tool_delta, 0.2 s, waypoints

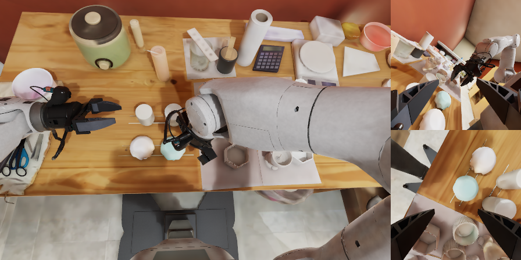R 36 602 177, -14 99 0, -52 -7 85, 89. L -185 519 230, 100 1 9, 7 -64 -76, 90. Camera 721, 6 94 34, 100 -7 0

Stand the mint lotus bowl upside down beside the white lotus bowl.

R461473459494510501501 L500500500500500500501
